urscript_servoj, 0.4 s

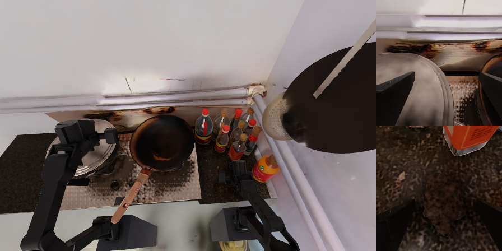R joints 0 59 17 -15 3 5, 236 -320 25, 54 -6 -84, -11 -99 0, 82. L joints -1 68 81 -42 -1 0, 357 307 357, 87 0 -49, 0 -100 0, 86. Camera -60 -62 885, 62 -3 -79, -6 -100 -2
servoj([-0.0016, 1.0236, 0.2953, -0.2665, 0.0538, 0.0889]) # right
rq_move(12) # right
servoj([-0.0130, 1.1888, 1.4061, -0.7295, -0.0128, -0.0039]) # left
rq_move(0) # left

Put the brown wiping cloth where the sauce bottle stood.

servoj([0.0015, 1.0781, 0.2826, -0.2000, 0.0600, 0.0985]) # right
rq_move(13) # right
